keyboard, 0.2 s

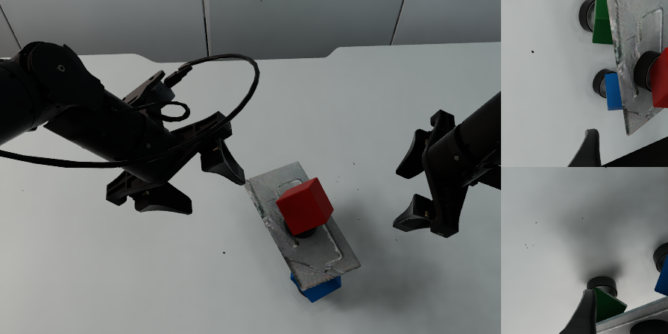R 200 512 308, -34 94 6, -22 -1 -98, 74. L -49 461 290, 59 80 3, 79 -59 15, 72. Camera 667, 0 82 57, 100 0 0

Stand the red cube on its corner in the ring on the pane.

esc
